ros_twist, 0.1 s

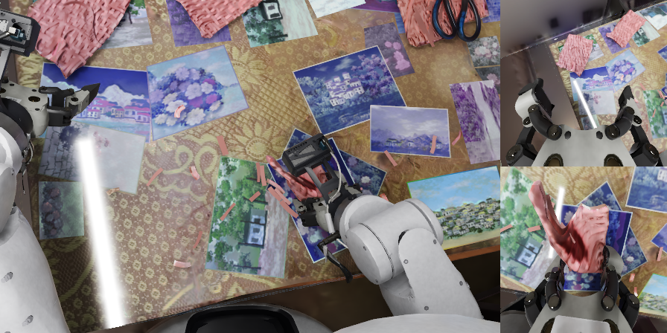R 315 -49 21, 41 14 -90, 45 -89 7, 64. L 450 351 188, 76 -20 -61, -25 -97 1, 121. Camera 160 210 864, 23 -17 -96, -5 -98 17

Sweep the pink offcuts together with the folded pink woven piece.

right_twist: {linear: {x: -0.044, y: -0.002, z: 0.054}, angular: {x: 0.02, y: 0.12, z: -0.12}}
right_gripper: {position: 0.057}
left_twist: {linear: {x: 0.000, y: 0.000, z: 0.000}, angular: {x: 0.00, y: 0.00, z: 0.00}}
left_gripper: {position: 0.121}
